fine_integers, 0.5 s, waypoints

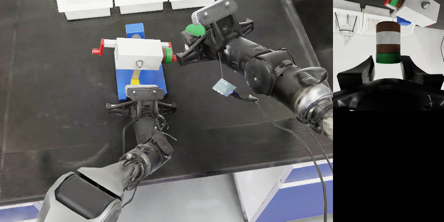R 535 -84 265, 84 36 -40, -40 92 0, 40. L 556 54 55, 96 8 -28, -2 98 21, 20. Camera 13 50 819, 52 -7 -85, -14 -99 0
53473,-8358,26488,-4046,19500,2613,3977,55598,5352,5459,1294,18578,2158,1971

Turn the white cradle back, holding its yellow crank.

53464,-8342,26465,-4054,19496,2593,0,55621,457,6041,-3049,18644,-4350,1782
